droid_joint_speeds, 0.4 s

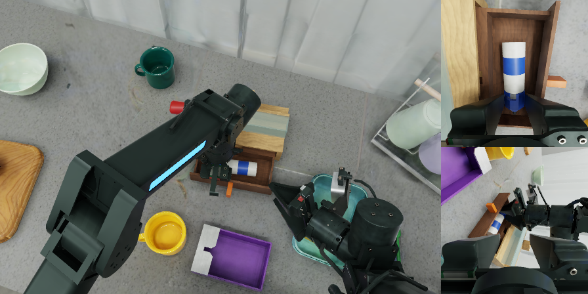R joints 10 119 46 40 -43 65, 407 -56 135, 46 79 -41, 23 35 91, 47. L joints -22 155 126 -56 -2 -117, 478 66 28, 3 1 -100, -99 -10 -3, 30. Camera 210 0 780, 38 9 -92, 24 -97 0

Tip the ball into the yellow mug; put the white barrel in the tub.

[0.07, 0.24, 0.02, 0.48, -0.29, -0.40, 0.45, 0.00, -0.36, -0.28, -0.03, -0.05, 0.06, 1.00]
